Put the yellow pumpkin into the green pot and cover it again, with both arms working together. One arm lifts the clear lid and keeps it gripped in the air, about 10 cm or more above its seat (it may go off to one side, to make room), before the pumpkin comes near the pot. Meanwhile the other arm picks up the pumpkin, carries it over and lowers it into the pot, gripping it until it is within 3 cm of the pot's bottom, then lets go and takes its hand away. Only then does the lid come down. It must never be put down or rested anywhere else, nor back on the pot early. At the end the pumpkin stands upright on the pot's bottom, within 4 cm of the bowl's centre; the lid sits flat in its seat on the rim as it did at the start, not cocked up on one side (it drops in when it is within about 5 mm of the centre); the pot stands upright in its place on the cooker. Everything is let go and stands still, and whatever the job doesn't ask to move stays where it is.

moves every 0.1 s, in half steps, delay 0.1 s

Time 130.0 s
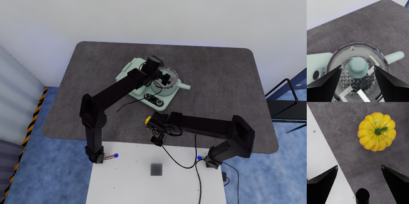C562 R507718315479597513547499588088 L513684392548566558577500436062

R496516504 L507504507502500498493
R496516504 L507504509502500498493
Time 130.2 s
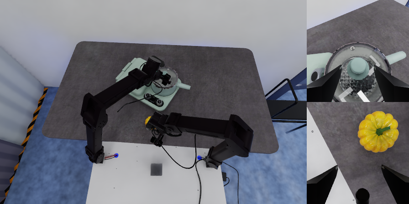C562 R506719315478597513547499588088 L514685393548566558576500436060

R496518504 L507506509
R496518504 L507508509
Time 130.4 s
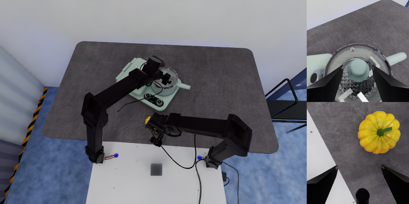C562 R506721315478597513547499588088 L514686394549565558576500436055

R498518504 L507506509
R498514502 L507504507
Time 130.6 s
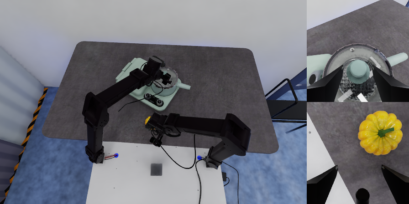C562 R505722315478597513547499588088 L515687394549565558576500436055

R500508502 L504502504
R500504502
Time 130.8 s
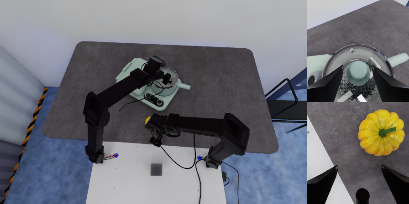C562 R505723316478597513547499588088 L515687395549565558576500436055

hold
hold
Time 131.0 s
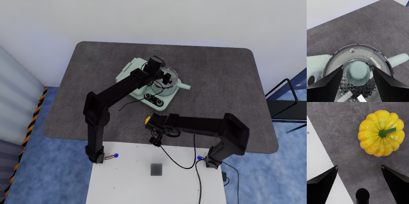C562 R505723316478597513547499588088 L515687395549565558576500436055

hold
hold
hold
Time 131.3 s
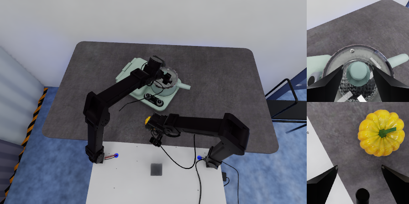C562 R505723316478597513547499588088 L515687395549565558576500436055

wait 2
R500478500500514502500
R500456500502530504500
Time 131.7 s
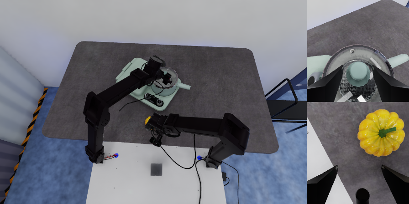C562 R505723316478597513549500587088 L516687395549565558576500436055

R500440502506540505500
R502436504508544503500
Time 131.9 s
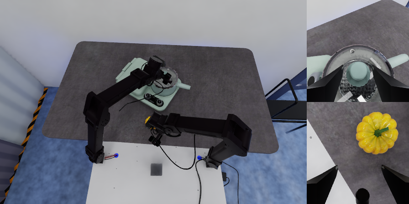C562 R505719316478596515556500583088 L516687395549565558576500436055

R503442510506544503500
R498444516506546503500
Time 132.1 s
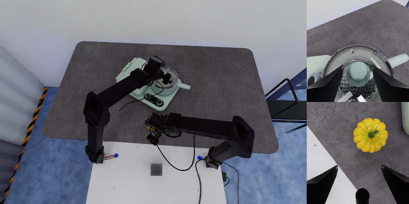C562 R504713316478596519566500575088 L516687395549565558576500436055

R491466527506542503500
R487486533506536501500
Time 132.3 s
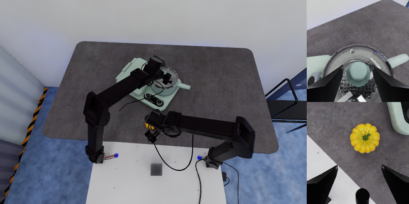C562 R503708317480595523575500566088 L516687395549565558576500436055

R487502531504528500500
R494498523504520500500
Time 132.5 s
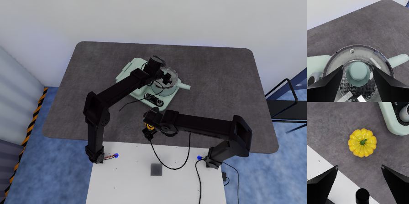C562 R501708320482595526582500557088 L516687395549565558576500436055

R494496522506516501500
R492496521506516501500
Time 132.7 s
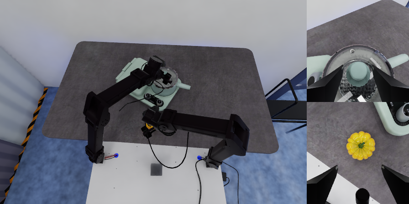C562 R501708321483595527584500554088 L516687395549565558576500436055

R492498521506516501500
R492498521504514500500
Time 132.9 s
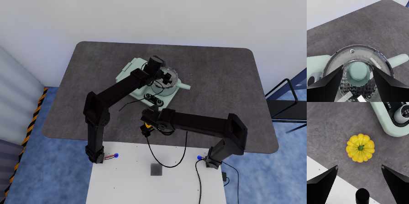C562 R500708323484595528586500551088 L516687395549565558576500436055

R492498521504514500500
R494498520506514501500
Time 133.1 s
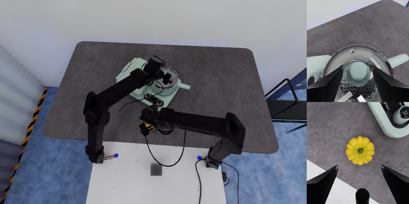C562 R498709324485594529588500547088 L516687395549565558576500436055

R496496516506512501500
R499496512504508500500
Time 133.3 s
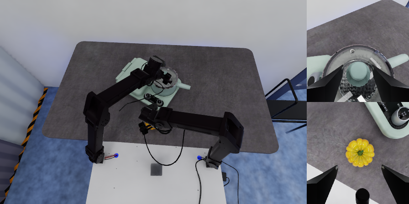C562 R498709325485594530590500544088 L516687395549565558576500436055

R499496510504504498500
R501496508
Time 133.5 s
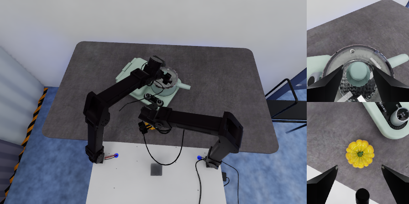C562 R498709326485594531590500543088 L516687395549565558576500436055

R501496506
R504496504
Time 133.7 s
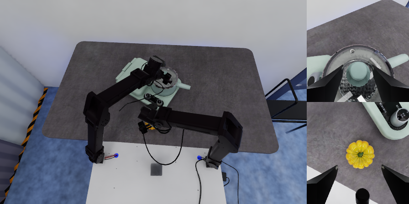C562 R498709326485594531590500543088 L516687395549565558576500436055

R504496504
R502498504
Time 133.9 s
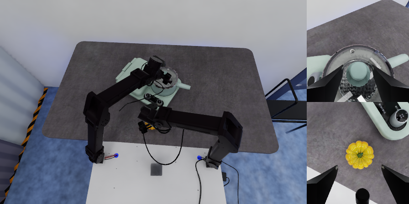C562 R498709326486594532591499542088 L516687395549565558576500436055

hold
hold
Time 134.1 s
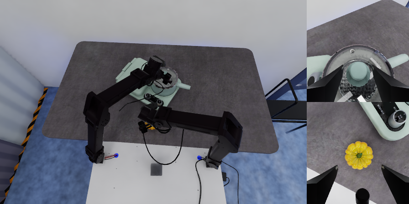C562 R498708327486594532591499542088 L516687395549565558576500436055

hold
hold
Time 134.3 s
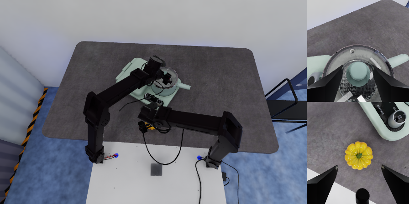C562 R498708327487594532591498542088 L516687395549565558576500436055

R495522508
R492540515
R493536513
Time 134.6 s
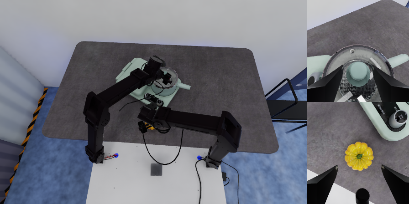C562 R497711327487594532591498542088 L516687395549565558576500436055

R493530511
R491528511
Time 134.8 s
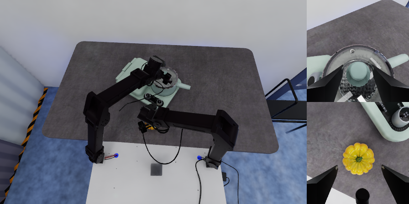C562 R497714329487594533591498541088 L516687395549565558576500436055

R493532511
R495520508
